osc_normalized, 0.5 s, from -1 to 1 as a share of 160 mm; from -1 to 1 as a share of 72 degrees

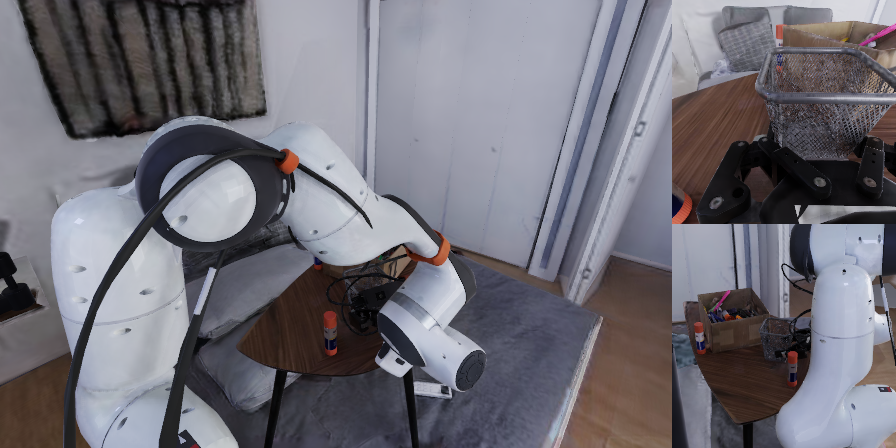R 495 -33 36, 49 80 -33, 85 -52 1, 81. Camera -76 -338 581, 73 51 -45, 56 -83 -1

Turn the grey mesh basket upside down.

[-0.001, -0.101, 0.301, -0.181, -0.395, 0.187, 0.07]
